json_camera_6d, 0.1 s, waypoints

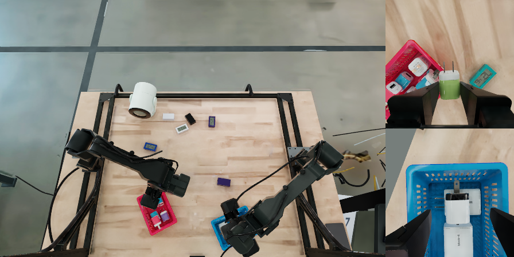R 142 378 859, -32 52 79, -38 -84 39, 53. L -144 228 919, -14 39 91, 30 -86 41, 29. Camera 1027, 0 -43 -91
{"right": {"position": [0.142, 0.378, 0.859], "rotation": [-0.867, 0.181, -0.464, -0.384, -0.835, 0.393], "gripper": 0.053}, "left": {"position": [-0.144, 0.228, 0.919], "rotation": [-0.942, -0.335, -0.005, 0.303, -0.858, 0.415], "gripper": 0.029}}

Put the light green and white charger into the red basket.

{"right": {"position": [0.142, 0.377, 0.859], "rotation": [-0.871, 0.173, -0.459, -0.375, -0.839, 0.395], "gripper": 0.054}, "left": {"position": [-0.129, 0.254, 0.905], "rotation": [-0.844, -0.530, 0.087, 0.521, -0.770, 0.368], "gripper": 0.000}}
